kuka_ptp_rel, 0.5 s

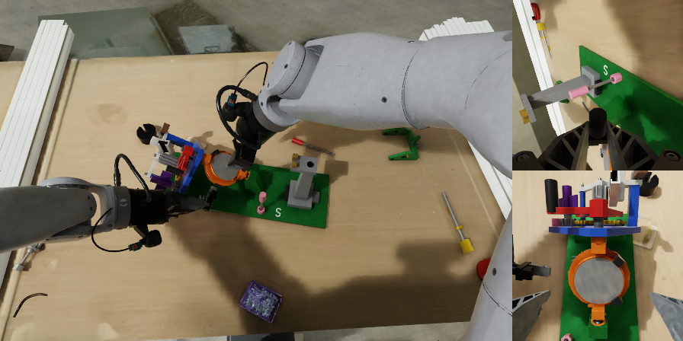R joints -135 84 117 -92 115 12 33, 444 45 196, 9 48 -87, 98 -22 -2, 83. L joints -49 -43 93 -118 33 -13 37, 345 114 146, 20 -83 -52, 11 55 -83, 13. Camera 101 15 757, 46 -2 -89, -5 -100 0

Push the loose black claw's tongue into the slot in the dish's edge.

L: PTP_REL {A1 11.14, A2 12.93, A3 -9.15, A4 0.91, A5 7.51, A6 5.62, A7 -5.44}
L: GRIP(0.0)
